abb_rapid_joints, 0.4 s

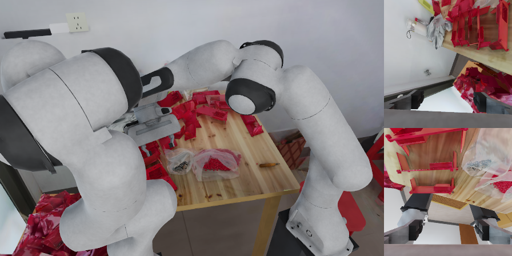R joints 65 39 -28 -90 34 84 60, 356 132 181, -66 -13 -74, 21 -98 -1, 78. L joints 3 -21 23 -156 148 182 -2, 371 403 248, 65 17 -74, -71 -21 -67, 78. Camera -414 284 887, 74 -27 -62, -34 -94 0
T_ROB_R: MoveAbsJ [65.0,39.0,-27.6,-90.2,33.7,83.9,60.3], vmax, fine, tool0;
T_ROB_R: g_MoveTo 77.8;
T_ROB_L: MoveAbsJ [2.9,-20.5,22.8,-156.1,148.1,181.6,-2.1], vmax, fine, tool0;
T_ROB_L: g_MoveTo 77.5;

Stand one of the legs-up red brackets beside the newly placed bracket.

T_ROB_R: MoveAbsJ [65.0,38.9,-27.7,-89.9,33.7,83.8,60.4], vmax, fine, tool0;
T_ROB_R: g_MoveTo 78.0;
T_ROB_L: g_MoveTo 78.0;
